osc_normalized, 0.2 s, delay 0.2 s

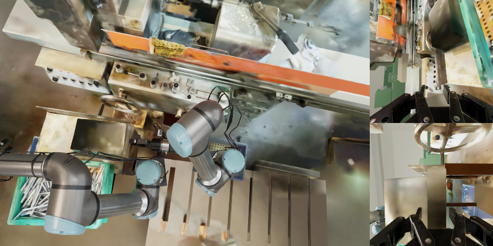R 186 301 24, 23 97 -2, -1 -2 -100, 65. L 192 795 278, 74 -41 -53, -50 19 -84, 45. Camera -51 117 1288, 24 -10 -97, -13 -99 7

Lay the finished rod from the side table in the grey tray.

[0.001, 0.000, 0.000, 0.000, -0.005, 0.001, 0.44, 0.000, 0.000, 0.000, 0.000, 0.000, 0.000, -0.01]
